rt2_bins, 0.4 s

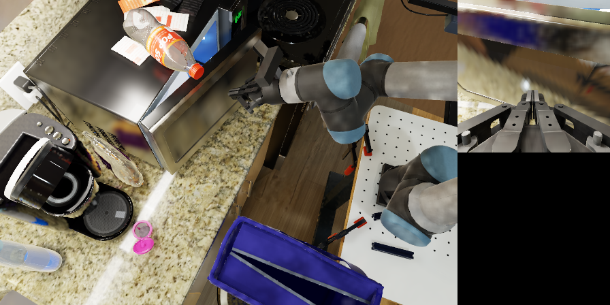R 553 17 636, 79 -3 -62, -4 -100 0, 1. Camera 412 457 1310, 14 -38 -91, -94 -34 0

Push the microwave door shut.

0 138 124 125 128 128 128 254
